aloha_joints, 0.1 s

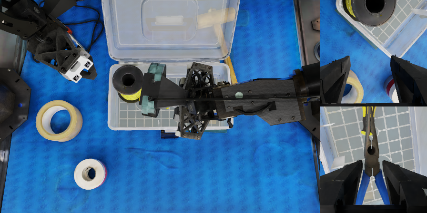R joints 9 9 15 -17 55 24, -12 -43 126, 22 23 -95, 97 -16 18, 22. L joints 17 -23 36 -15 59 -25, 45 168 200, -11 -37 -92, -65 -67 35, 41. Camera -138 10 678, 20 0 -98, 1 -100 0
[0.301, -0.402, 0.626, -0.254, 1.028, -0.440, 0.65, 0.148, 0.164, 0.261, -0.292, 0.964, 0.427, 0.35]

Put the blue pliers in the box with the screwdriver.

[0.367, -0.337, 0.524, -0.178, 1.105, -0.551, 0.67, 0.082, 0.112, 0.330, -0.262, 0.898, 0.225, 0.00]
